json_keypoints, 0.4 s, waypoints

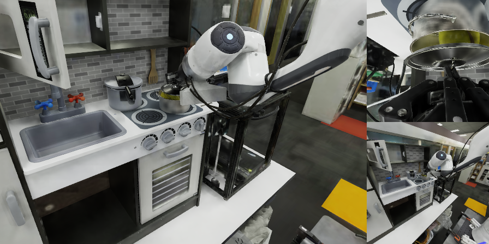R 682 34 100, 76 -27 -59, 33 94 0, 3. Camera 97 524 381, 65 -58 -49, -64 -76 6
{"arm": {"points": [590.5, 66.2, 170.2, 678.4, 23.3, 99.7, 685.9, 44.9, 99.7]}}

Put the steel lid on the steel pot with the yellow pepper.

{"arm": {"points": [600.9, 64.3, 156.7, 690.4, 22.6, 87.8, 697.0, 41.9, 87.6]}}
